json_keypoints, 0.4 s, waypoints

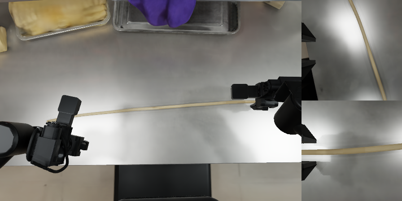R 352 -337 33, 0 0 -100, 100 -2 0, 31. L 194 266 145, 1 0 -100, -20 -98 0, 31. Camera 193 2 917, 18 4 -98, 0 -100 -4
{"right": {"points": [351.1, -337.6, 153.3, 326.2, -337.0, 33.2, 377.2, -337.8, 33.4]}, "left": {"points": [193.6, 266.2, 264.9, 189.2, 240.9, 144.9, 199.6, 290.9, 144.9]}}

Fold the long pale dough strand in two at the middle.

{"right": {"points": [350.8, -337.0, 127.5, 326.0, -336.3, 7.4, 376.2, -337.2, 7.5]}, "left": {"points": [193.7, 266.3, 265.1, 189.3, 241.6, 145.1, 199.5, 290.3, 145.0]}}
